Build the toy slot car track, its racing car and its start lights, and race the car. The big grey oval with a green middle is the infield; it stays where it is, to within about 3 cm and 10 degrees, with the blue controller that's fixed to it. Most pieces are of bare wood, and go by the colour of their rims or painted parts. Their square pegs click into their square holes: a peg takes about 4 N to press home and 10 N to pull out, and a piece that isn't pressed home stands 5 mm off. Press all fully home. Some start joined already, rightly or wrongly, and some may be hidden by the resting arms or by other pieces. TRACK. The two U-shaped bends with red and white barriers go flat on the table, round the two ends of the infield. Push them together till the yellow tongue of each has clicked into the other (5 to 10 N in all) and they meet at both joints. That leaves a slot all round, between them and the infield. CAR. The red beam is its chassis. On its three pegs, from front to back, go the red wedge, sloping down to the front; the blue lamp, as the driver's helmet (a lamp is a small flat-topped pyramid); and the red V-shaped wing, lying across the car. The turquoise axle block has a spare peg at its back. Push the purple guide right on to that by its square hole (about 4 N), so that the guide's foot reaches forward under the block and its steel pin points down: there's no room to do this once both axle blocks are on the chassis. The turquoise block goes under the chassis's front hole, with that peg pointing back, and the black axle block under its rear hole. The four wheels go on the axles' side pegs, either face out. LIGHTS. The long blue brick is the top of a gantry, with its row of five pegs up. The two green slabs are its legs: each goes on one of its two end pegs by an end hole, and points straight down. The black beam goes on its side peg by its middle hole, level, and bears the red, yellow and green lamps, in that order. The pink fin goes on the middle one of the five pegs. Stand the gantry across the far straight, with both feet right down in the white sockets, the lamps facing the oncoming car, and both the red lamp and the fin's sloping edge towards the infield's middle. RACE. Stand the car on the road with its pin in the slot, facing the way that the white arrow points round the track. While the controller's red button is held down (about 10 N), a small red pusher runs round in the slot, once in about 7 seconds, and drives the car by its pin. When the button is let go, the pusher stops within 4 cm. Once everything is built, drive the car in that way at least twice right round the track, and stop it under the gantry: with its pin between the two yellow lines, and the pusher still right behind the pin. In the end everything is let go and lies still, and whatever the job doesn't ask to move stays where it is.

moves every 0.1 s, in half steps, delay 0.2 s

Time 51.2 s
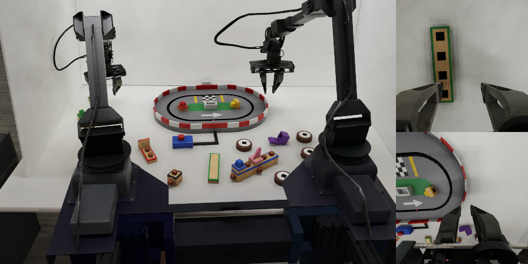C533 R563650553503600505600497503021 L409668570486597520417500445053

R512492503 L469512506
R512492505 L474500504
R512492505 L476492504
R510492505 L478490504
